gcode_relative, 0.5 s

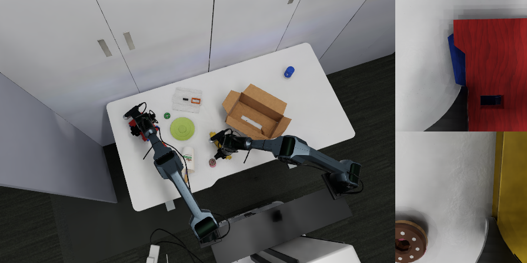R 294 86 14, 1 0 -100, 27 -96 0, 33. L 562 442 22, 24 11 -96, 41 -91 0, 77. Camera 48 321 1455, 26 -9 -96, -32 -95 0

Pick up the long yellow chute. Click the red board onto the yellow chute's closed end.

T1 G91 G1 X-1.5 Y-1.2 Z20.3 A0.0 B0.0 C0.0 S0.0
T2 G91 G1 X0.2 Y0.1 Z13.8 A0.0 B-0.1 C0.0 S35.9
